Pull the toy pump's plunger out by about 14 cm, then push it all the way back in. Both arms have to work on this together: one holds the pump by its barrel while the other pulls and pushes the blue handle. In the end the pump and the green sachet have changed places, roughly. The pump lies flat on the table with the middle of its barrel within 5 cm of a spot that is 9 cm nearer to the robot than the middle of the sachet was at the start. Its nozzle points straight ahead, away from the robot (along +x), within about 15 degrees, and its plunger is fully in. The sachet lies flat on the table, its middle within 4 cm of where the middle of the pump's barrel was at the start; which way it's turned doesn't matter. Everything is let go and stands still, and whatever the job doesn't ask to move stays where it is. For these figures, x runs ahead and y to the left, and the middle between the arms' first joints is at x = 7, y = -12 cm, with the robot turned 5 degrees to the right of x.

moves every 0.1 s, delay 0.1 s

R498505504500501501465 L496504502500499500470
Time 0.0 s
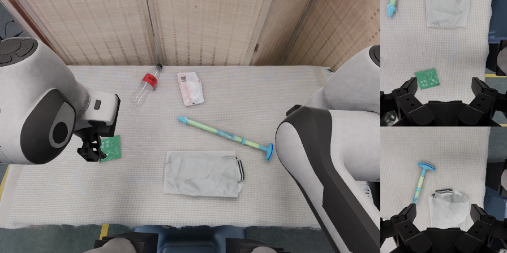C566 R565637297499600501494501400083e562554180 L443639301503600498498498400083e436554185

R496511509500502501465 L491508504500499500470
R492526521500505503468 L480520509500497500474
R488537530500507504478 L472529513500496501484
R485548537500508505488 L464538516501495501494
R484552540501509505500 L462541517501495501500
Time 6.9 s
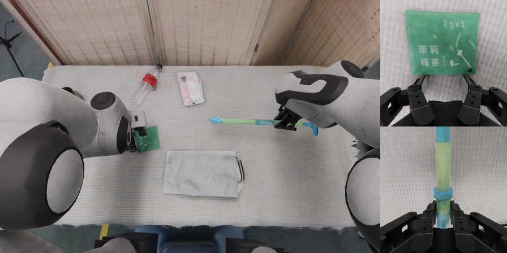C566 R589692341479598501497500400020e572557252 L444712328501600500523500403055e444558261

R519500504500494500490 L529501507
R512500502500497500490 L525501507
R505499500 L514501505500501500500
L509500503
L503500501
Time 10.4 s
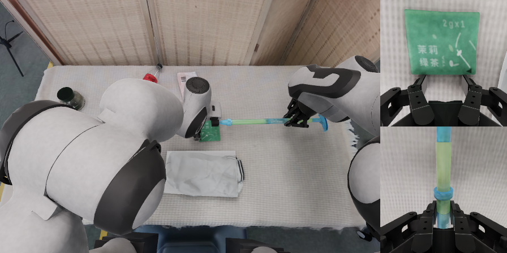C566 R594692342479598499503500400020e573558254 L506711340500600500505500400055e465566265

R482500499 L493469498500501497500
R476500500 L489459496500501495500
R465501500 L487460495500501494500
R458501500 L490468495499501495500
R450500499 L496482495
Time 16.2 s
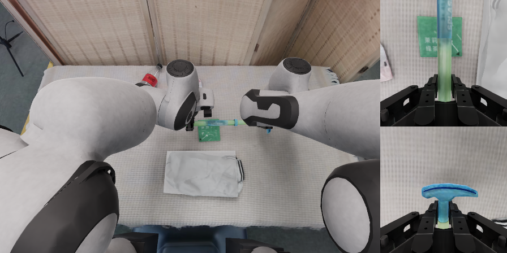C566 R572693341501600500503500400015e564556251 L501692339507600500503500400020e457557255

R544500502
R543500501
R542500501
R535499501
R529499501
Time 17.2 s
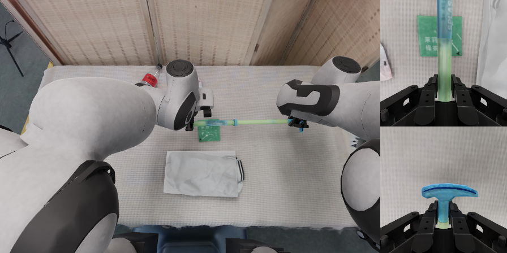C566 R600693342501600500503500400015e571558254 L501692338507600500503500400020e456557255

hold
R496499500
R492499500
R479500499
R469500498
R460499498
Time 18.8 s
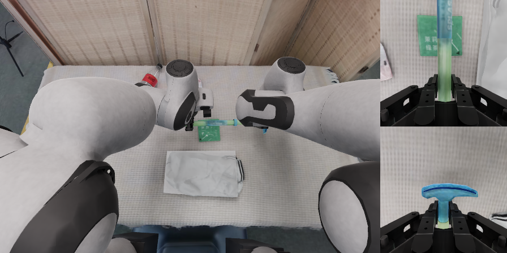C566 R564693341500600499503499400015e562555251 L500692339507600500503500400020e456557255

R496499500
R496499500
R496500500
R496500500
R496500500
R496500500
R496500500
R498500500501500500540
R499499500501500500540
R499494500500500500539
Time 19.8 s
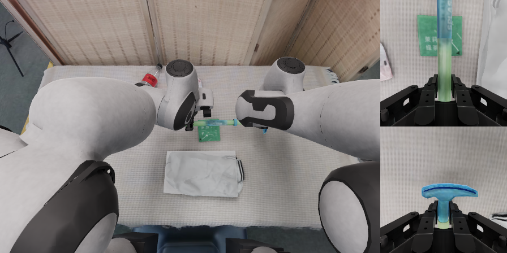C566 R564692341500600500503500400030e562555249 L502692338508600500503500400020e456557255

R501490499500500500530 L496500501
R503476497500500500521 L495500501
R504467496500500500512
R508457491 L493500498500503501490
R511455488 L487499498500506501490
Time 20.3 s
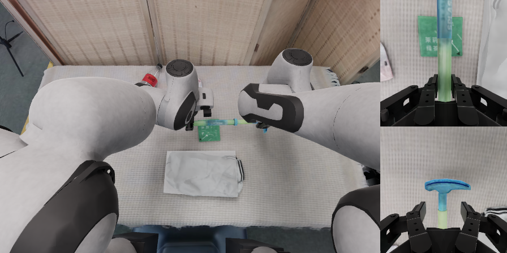C566 R564679340500600500503500400055e563552241 L500692338507600500502500400020e455556255

R516459482 L469497496500514500490
R518462478 L456496495500520500490
R518472478 L442496492499525500490
R516479481 L440495492500528500490
R511490487 L439495492500529499490
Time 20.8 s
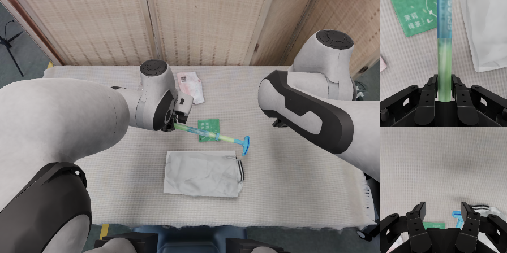C566 R573661330500600500503500400055e565547224 L474690335506600497458500409020e448553250

R508494491 L438496492500529499490
R504498496 L438498492499529500490
R502499498 L439498493500529500490
L439499491500529500490
L438500489500529500490
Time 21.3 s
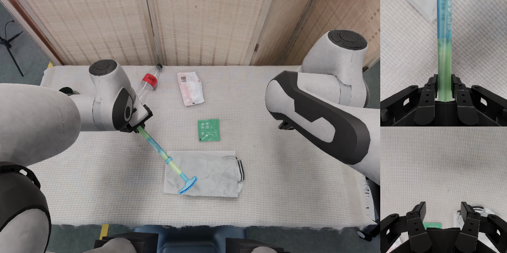C566 R574660329500600500503500400055e565547220 L442689331504600494417500445020e439551245

L439503486499529500490
L441504484500529500490
L447511476500529500490
L451516469500528500490
L468524464500525500490
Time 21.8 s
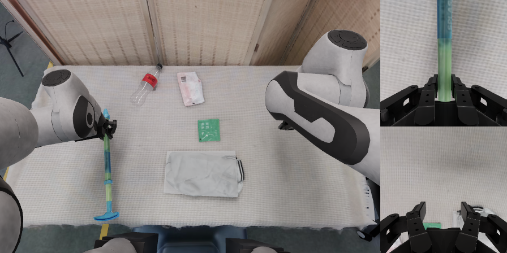C566 R574660329500600500503500400055e565547220 L414694319501600492400500495020e434550244

L480526465501522500490
L494527469501512501490
L498526474501503501490
L500522483
L501519488
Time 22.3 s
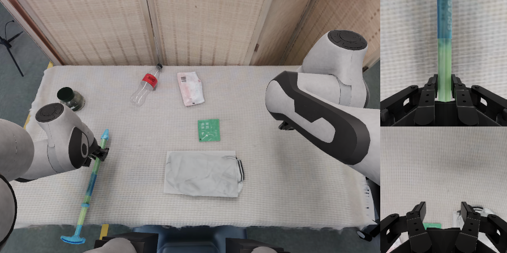C566 R574660329500600500503500400055e565547220 L411706306499600493401500510020e432551246

L500513494
L501508497
L500503499
hold
hold
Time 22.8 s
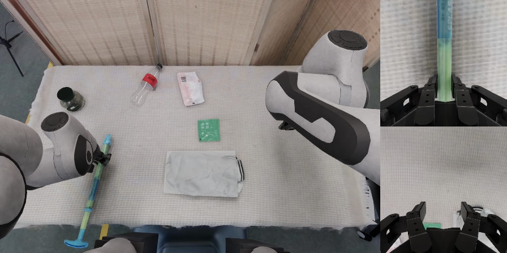C566 R574660329500600500503500400055e565547220 L412710304499600493401500510020e432553250

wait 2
L500500500500500500540
L500500500500500500540
L500500500500500500539
L500500500500500500530
L500493500500500500521
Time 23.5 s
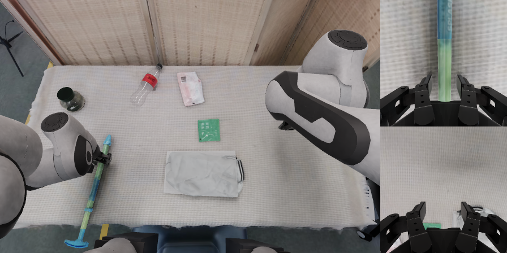C566 R574660329500600500503500400055e565547220 L412710304499600493401500510049e432552247

L500486500500500500511
L500467498
L500455496
L500447493
L500448490
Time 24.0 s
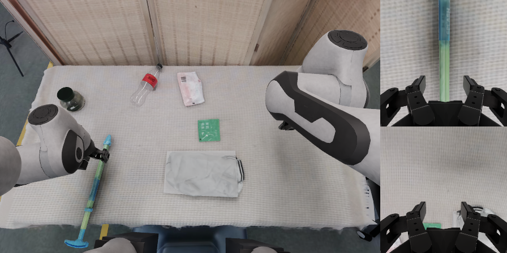C566 R574660329500600500503500400055e565547220 L412693304499600494401500510060e433548230

L500455489
L500459489e509502451
L500474491
L500484493
L501496496
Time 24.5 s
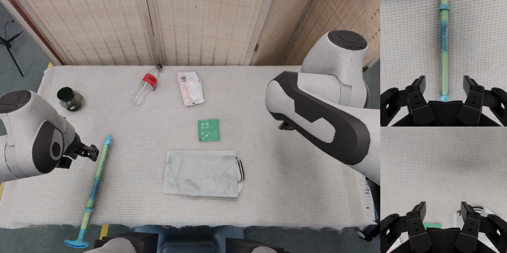C566 R574660329500600500503500400055e565547220 L412675299499600493401500510060e436547208

L500499498
L500500499
hold
hold
hold
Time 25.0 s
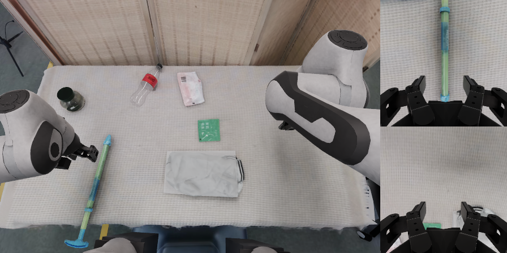C566 R574660329500600500503500400055e565547220 L412675299499600493401500510060e436548206

hold
hold
hold
hold
hold
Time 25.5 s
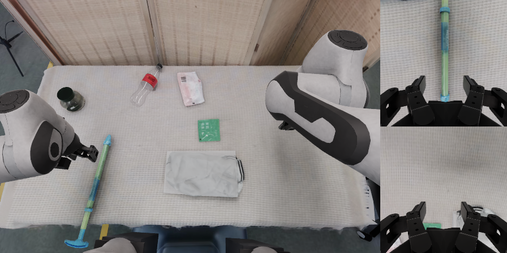C566 R574660329500600500503500400055e565547220 L412675299499600493401500510060e436548206

hold
hold
hold
hold
hold
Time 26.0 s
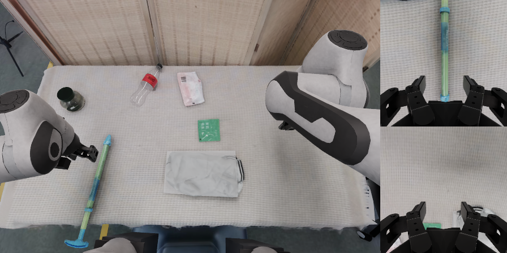C566 R574660329500600500503500400055e565547220 L412675299499600493401500510060e436548206

done
